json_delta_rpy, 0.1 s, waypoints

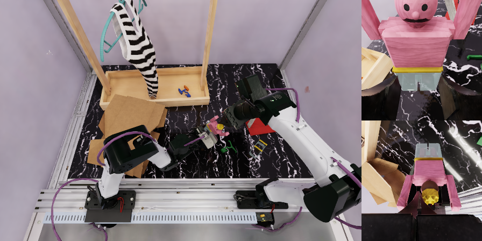R 260 -138 215, 41 26 -88, -70 -53 -48, 0. L 283 -106 97, 61 -79 -3, -71 -53 -46, 54. Camera -118 7 853, 51 2 -86, 0 -100 -2

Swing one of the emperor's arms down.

{"right": {"position": {"x": 37.9, "y": 27.4, "z": 8.0}, "rotation": {"roll": 0.5, "pitch": -1.2, "yaw": 0.3}}, "left": {"position": {"x": 0.0, "y": 0.3, "z": -0.7}, "rotation": {"roll": -0.7, "pitch": 0.5, "yaw": 0.3}, "grip": 0.16}}
